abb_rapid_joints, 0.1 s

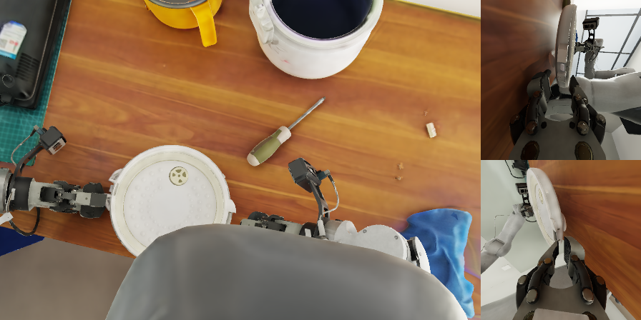R joints -94 -74 70 -100 -19 7 65, 242 25 66, 3 87 -49, -2 -49 -87, 9. L joints 84 -44 -59 -53 -48 -49 -83, 230 281 54, 15 -97 -21, 3 -20 98, 33. Camera 177 20 1048, 17 4 -98, 22 -98 0
T_ROB_R: MoveAbsJ [-94.4,-74.3,69.6,-100.3,-18.5,6.6,64.9], vmax, fine, tool0;
T_ROB_R: g_MoveTo 8.9;
T_ROB_L: MoveAbsJ [83.9,-43.7,-59.3,-53.3,-48.0,-49.0,-83.4], vmax, fine, tool0;
T_ROB_L: g_MoveTo 32.7;

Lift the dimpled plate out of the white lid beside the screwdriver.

T_ROB_R: MoveAbsJ [-93.9,-74.9,69.0,-99.2,-19.0,6.1,64.3], vmax, fine, tool0;
T_ROB_R: g_MoveTo 8.2;
T_ROB_L: MoveAbsJ [82.8,-42.5,-55.3,-54.1,-49.2,-49.8,-81.0], vmax, fine, tool0;
T_ROB_L: g_MoveTo 31.8;
